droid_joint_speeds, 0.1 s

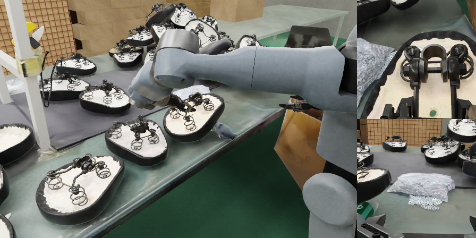R joints -112 69 33 136 15 -5 5, 367 -217 176, 96 13 -24, 14 -99 2, 103. L joints 150 55 -83 -57 -75 -23 52, 617 84 137, 12 -84 -53, -99 -5 -15, 50. Camera -161 756 661, 69 -53 -49, -61 -79 1

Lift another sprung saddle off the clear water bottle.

[0.00, 0.00, 0.00, 0.00, 0.00, 0.00, 0.00, 0.00, -0.24, -0.10, 0.00, -0.23, 0.00, 0.20, -0.01, 0.93]
